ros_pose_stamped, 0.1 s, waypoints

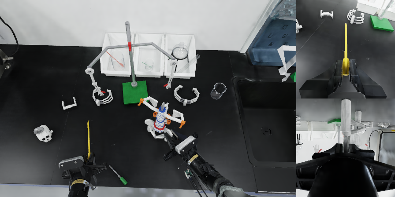R 409 -90 91, 77 60 -21, -62 79 1, 8. L 311 224 67, 81 10 -59, 22 -96 15, 10. Camera 170 -13 839, 47 2 -88, 4 -100 0
right_pose: {position: {x: 0.4093, y: -0.0905, z: 0.0915}, orientation: {x: -0.251, y: 0.737, z: 0.208, w: 0.592}}
right_gripper: {position: 0.0080}
left_pose: {position: {x: 0.3115, y: 0.2238, z: 0.0669}, orientation: {x: 0.880, y: 0.134, z: 0.455, w: 0.015}}
left_gripper: {position: 0.0103}

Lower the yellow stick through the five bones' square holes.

right_pose: {position: {x: 0.4134, y: -0.0923, z: 0.1015}, orientation: {x: -0.290, y: 0.712, z: 0.195, w: 0.609}}
right_gripper: {position: 0.0000}
left_pose: {position: {x: 0.3029, y: 0.2061, z: 0.1070}, orientation: {x: 0.861, y: 0.189, z: 0.451, w: 0.142}}
left_gripper: {position: 0.0000}
